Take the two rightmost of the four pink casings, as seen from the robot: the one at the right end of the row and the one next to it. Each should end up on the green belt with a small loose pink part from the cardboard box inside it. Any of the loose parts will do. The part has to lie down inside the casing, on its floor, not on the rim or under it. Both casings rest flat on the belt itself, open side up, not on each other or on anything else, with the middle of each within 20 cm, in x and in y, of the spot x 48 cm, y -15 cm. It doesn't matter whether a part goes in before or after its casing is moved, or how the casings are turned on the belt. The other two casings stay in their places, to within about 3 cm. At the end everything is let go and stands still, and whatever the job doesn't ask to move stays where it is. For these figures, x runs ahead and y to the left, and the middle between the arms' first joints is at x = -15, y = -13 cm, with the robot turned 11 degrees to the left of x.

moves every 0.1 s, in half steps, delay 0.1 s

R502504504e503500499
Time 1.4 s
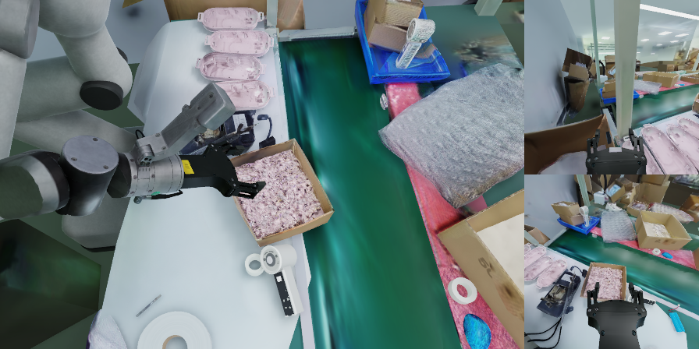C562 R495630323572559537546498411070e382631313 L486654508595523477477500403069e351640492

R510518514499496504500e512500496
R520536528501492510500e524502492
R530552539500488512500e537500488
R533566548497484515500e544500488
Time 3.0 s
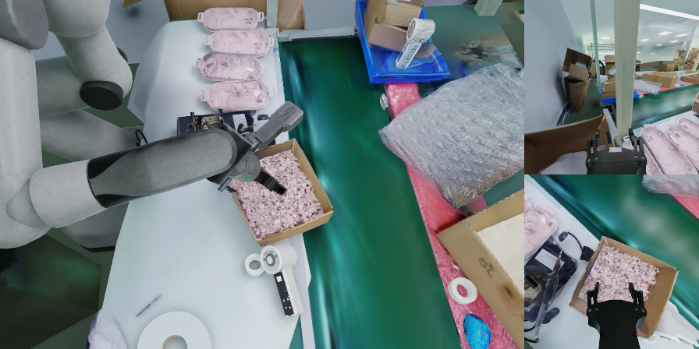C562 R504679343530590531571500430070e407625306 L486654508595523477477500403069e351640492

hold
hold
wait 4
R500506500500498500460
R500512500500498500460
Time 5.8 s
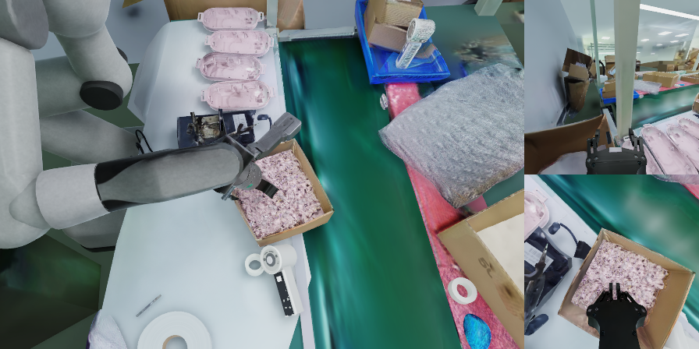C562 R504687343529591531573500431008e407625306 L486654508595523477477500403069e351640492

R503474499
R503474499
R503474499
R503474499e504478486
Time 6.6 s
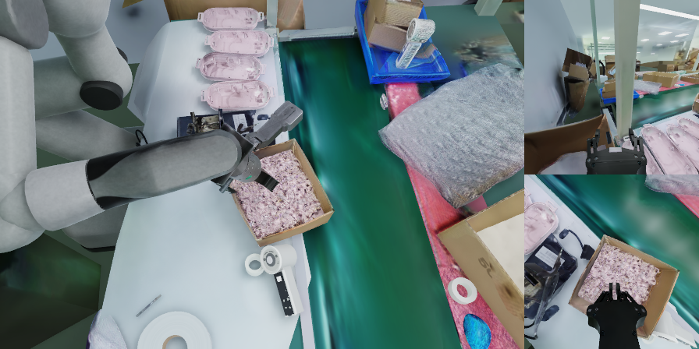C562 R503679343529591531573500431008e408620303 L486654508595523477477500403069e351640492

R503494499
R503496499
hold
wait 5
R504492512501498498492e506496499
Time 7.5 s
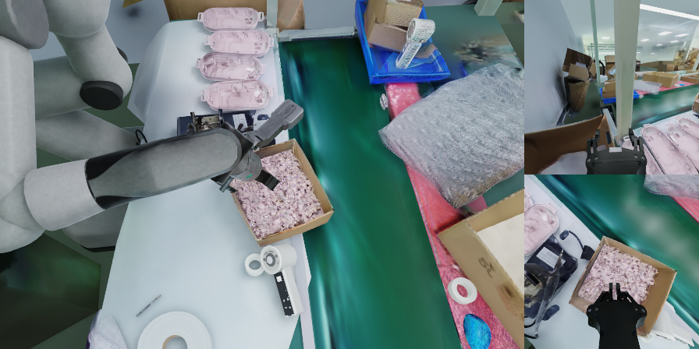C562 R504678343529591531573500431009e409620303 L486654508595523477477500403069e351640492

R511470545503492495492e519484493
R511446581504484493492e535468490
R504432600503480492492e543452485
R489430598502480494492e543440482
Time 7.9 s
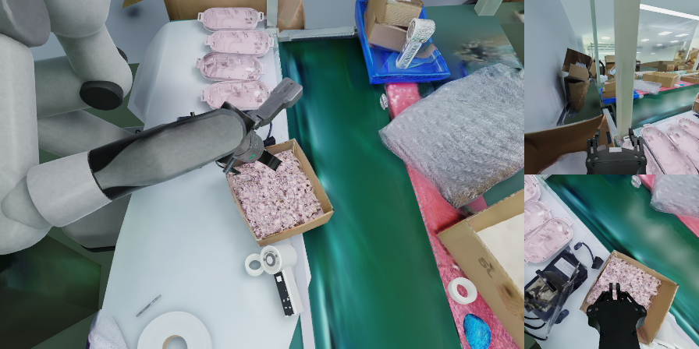C562 R505671355529589536577500437009e413616302 L486654508595523477477500403069e351640492

R472440580497482498492e535436482
R463454557494486501492e524440485
R463468535496490502492e514450490
R476482515496496502492e504468493
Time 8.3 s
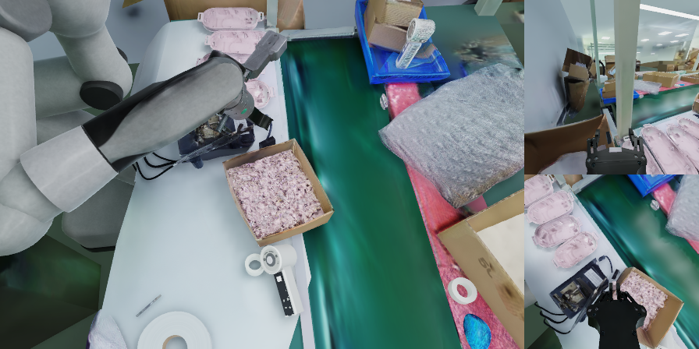C562 R498661370524589539584501446009e419605299 L486654508595523477477500403069e351640492

R491492503e504486498
R499496502
hold
hold
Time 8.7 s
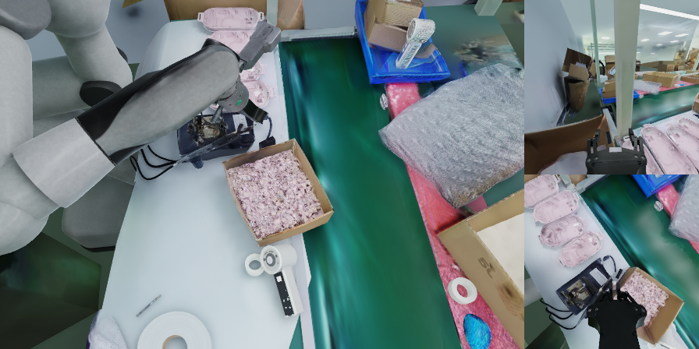C562 R496659371523590538584501446009e419601298 L486654508595523477477500403069e351640492

hold
R500504507e503504502
R499512531504498501492e514516507
R499522567512494503492e530530517
R496532598516490505492e548542529
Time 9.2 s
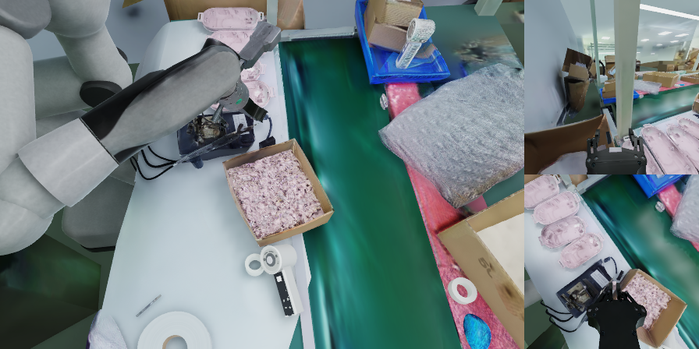C562 R496661375522589539585502447009e421603299 L486654508595523477477500403069e351640492

R493536624514486507492e565546540
R483536647513482506492e578544553
R475534658509478504492e589538565
R464534658503474502492e595526574
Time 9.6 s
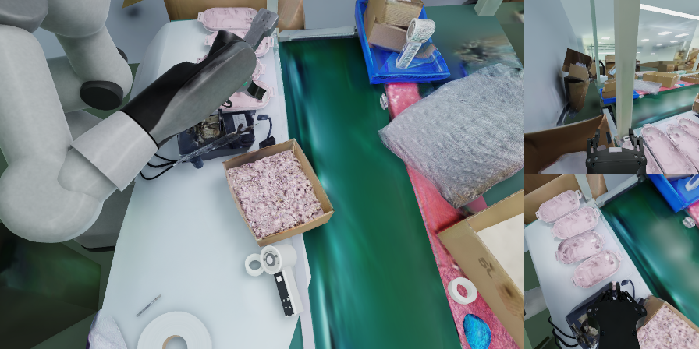C562 R493669400514586548589510456009e434611308 L486654508595523477477500403069e351640492

R456532651497470501492e597512582
R451532633491468496492e593498587
R453532608486470493492e585484586
R458532582485472490492e570476579
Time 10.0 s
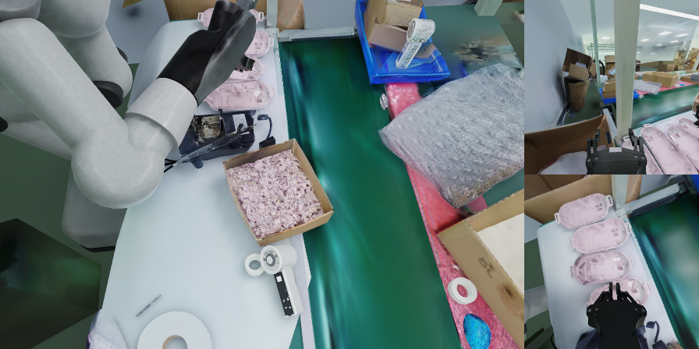C562 R484677427505588547596509473009e451613323 L486654508595523477477500403069e351640492

R470528557483478489492e556474568
R479520536487484491492e542476553
R489512521493488493492e524484533
R496504509498494496492e510494514
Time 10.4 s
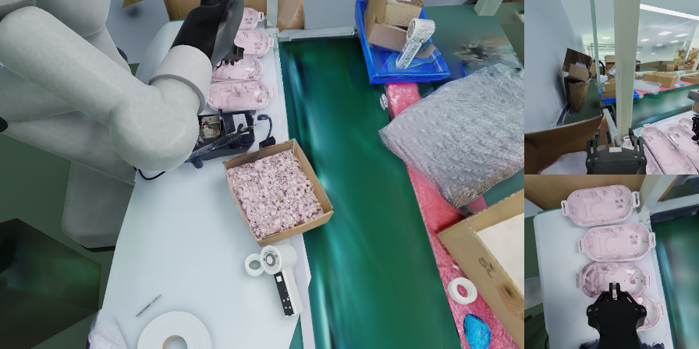C562 R478682437504592538599501486009e461609335 L486654508595523477477500403069e351640492

R499500504
hold
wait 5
R503508502
R503518502
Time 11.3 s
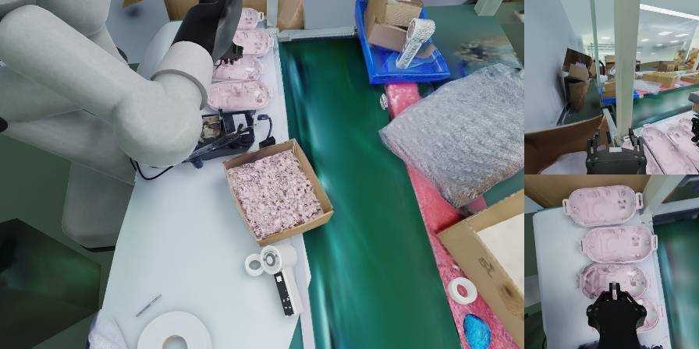C562 R478683437505593538599500487009e462608336 L486654508595523477477500403069e351640492

R501524503
R496526502e511484512
R496526502e514478512
R503524499
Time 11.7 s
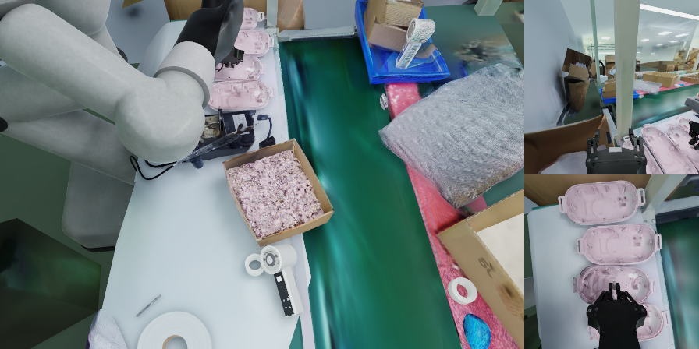C562 R478687438504592538599501487009e463608337 L486654508595523477477500403069e351640492

R500524500
R497524501
R496520499e506492509
R496516499e509486508
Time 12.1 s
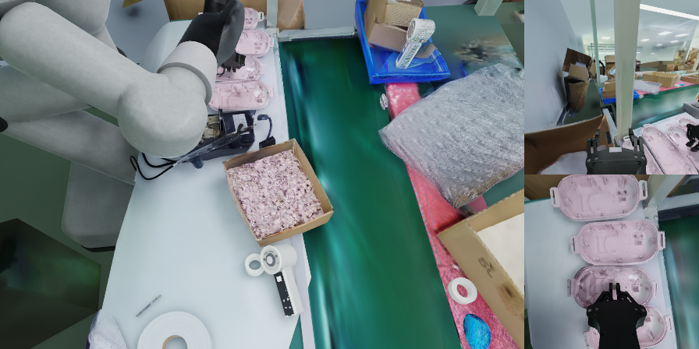C562 R479692438505593538599500487009e464607339 L486654508595523477477500403069e351640492

R501506498498500499516
R500502500500500500516
R499502502500500500514
R500502500
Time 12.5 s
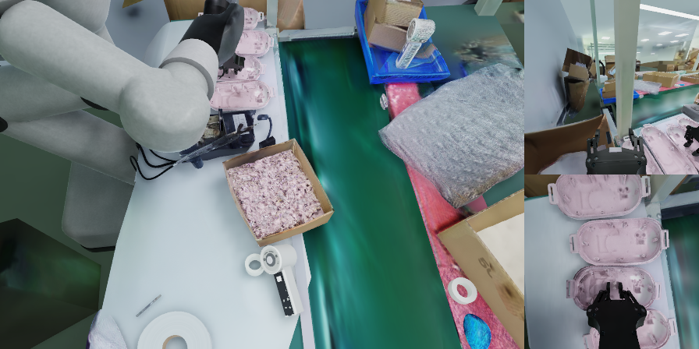C562 R479693438505593537599500487021e465605340 L486654508595523477477500403069e351640492

hold
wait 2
R498490499
R498480499
R503472499
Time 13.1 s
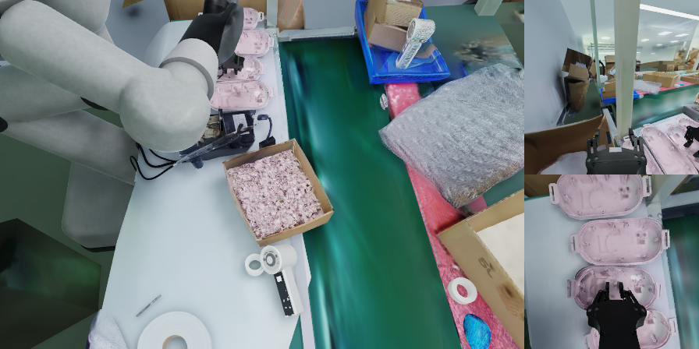C562 R478692438504593537599500488023e465605340 L486654508595523477477500403069e351640492

R504472501
R504472501e507470500
R504472501e509466501
R506472499
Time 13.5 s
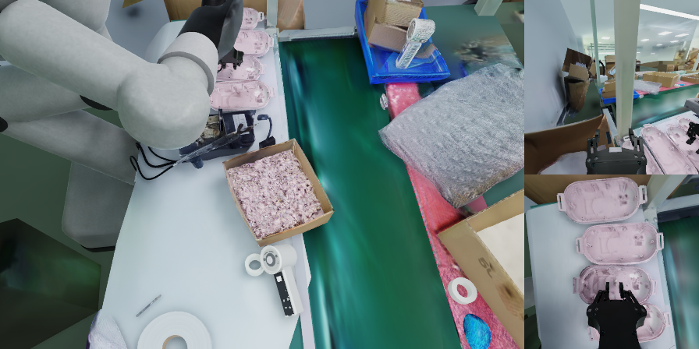C562 R478687438504593537599501487023e466602339 L486654508595523477477500403069e351640492

R502472501
R503472499
R504472501e506468502
R504472501e506462502
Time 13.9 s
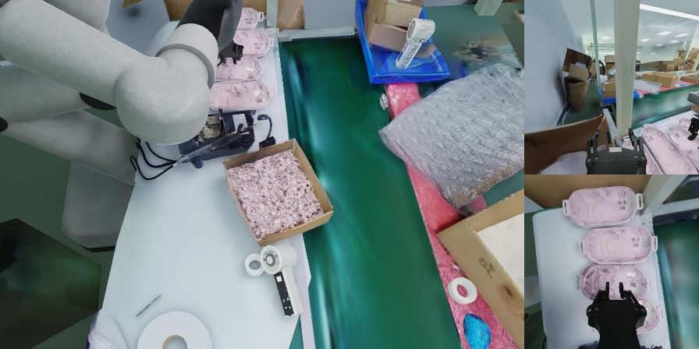C562 R478682438504593537599501487023e467598338 L486654508595523477477500403069e351640492

R507472500
R503472502
R502472501
R503482499e502476501
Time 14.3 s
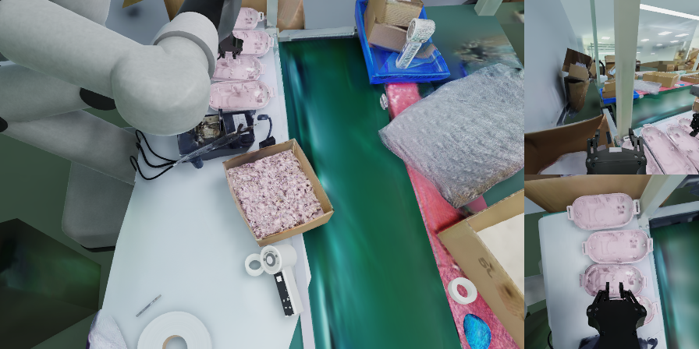C562 R478677438504593537599500488023e467593339 L486654508595523477477500403069e351640492

R503492499e503480502
R503498499
hold
hold
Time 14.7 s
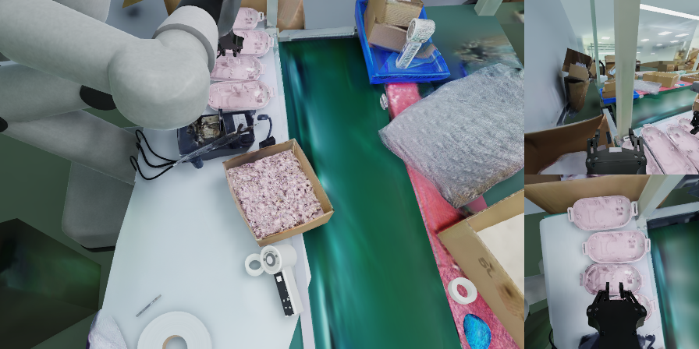C562 R478676438505593537599500487023e468590339 L486654508595523477477500403069e351640492

hold
R501500503e501500503
R506504509502500504500e503498507
R512508518506498506500e506498513
R520510525506496506500e507498522
R524512530507496507500e510498528
R529514536509494508500e511498534
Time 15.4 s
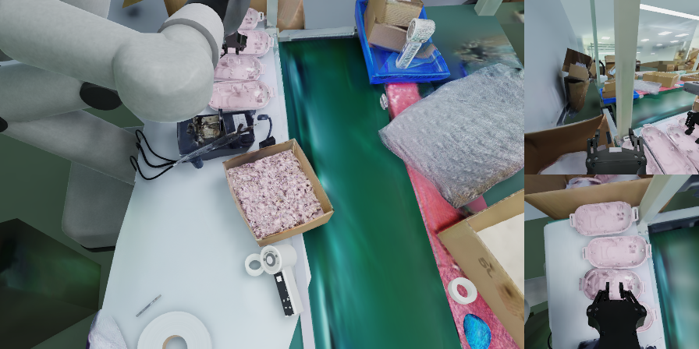C562 R480677442499591541599505490023e469590342 L486654508595523477477500403069e351640492

R533516534507490507500e513498539
R536514533507486507500e512496544
R536514529507482507500e511496545
R536512521506480506500e510494547
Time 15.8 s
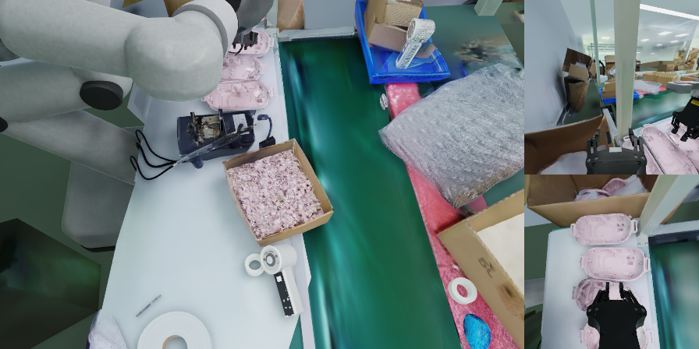C562 R486680449490588547599512499023e471589350 L486654508595523477477500403069e351640492

R535510513502476504500e509494549
R534506503499474502500e506494549
R532504495496472502500e504494548
R529502485494472501500e503494547
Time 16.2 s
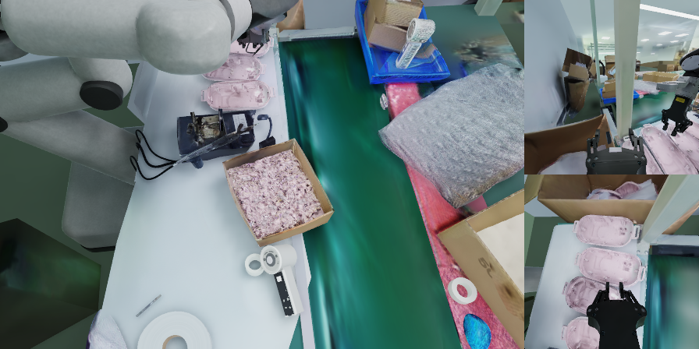C562 R492681451477586545597516518023e473588359 L486654508595523477477500403069e351640492

R527500477493472500500e502494544
R525498469490472501500e501494542
R525494466487476501500e498496539
R522492467488480500500e500496533
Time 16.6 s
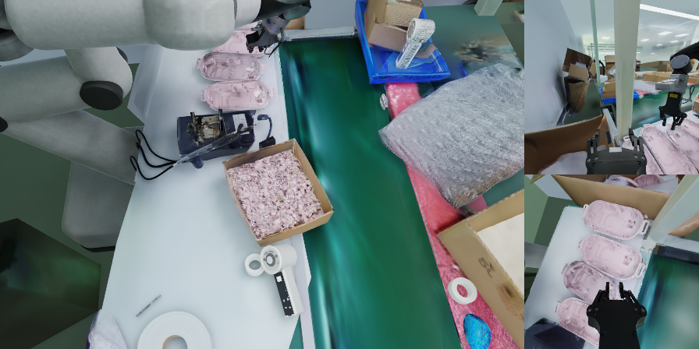C562 R496681446467588534591520536023e473587368 L486654508595523477477500403069e351640492

R519492472488482500500e499498528
R515494477491486499500e499500521
R508496488496494499500e500500512
R503500492e499500504
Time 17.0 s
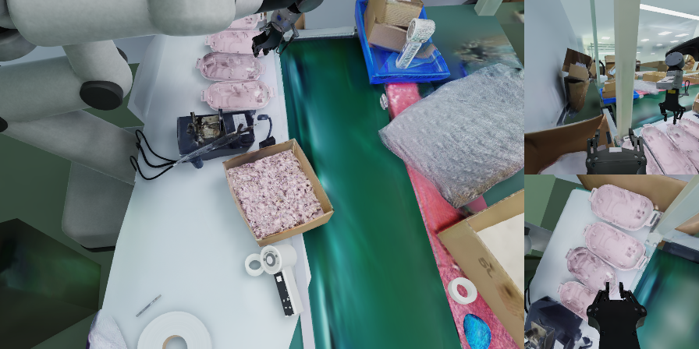C562 R499679441464590525587522545023e473586373 L486654508595523477477500403069e351640492

hold
hold
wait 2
R502510501
R502520501
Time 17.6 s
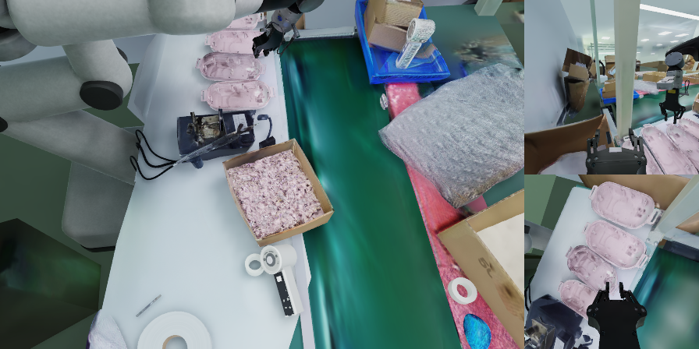C562 R500679440464590524587522545023e473587373 L486654508595523477477500403069e351640492

R497526501500498500500
R497528501
R496526502
R495528504
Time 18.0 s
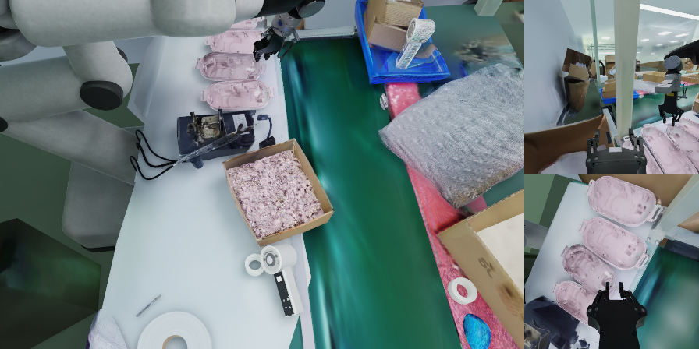C562 R500683441464590524586522545023e473589375 L486654508595523477477500403069e351640492

R492526505
R490526505
R490524505
R490526505
